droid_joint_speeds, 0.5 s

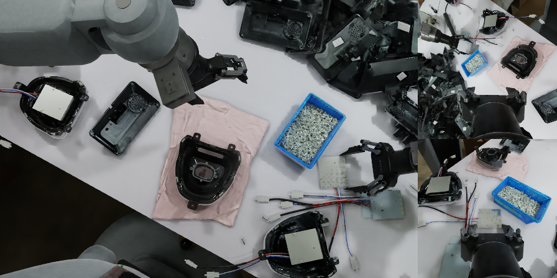R joints 3 47 -70 57 25 30 -74, 451 -250 8, -30 49 -82, 85 52 0, 74. L joints 6 -41 34 -117 12 21 77, 426 49 200, 20 -36 -91, -68 61 -40, 90. Camera 192 -46 950, 19 10 -98, 48 -88 0

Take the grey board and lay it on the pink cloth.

[0.08, 0.02, -0.09, -0.04, 0.08, 0.03, -0.04, 0.72, -0.27, -0.17, 0.34, 0.09, 0.15, -0.49, -0.02, 0.11]
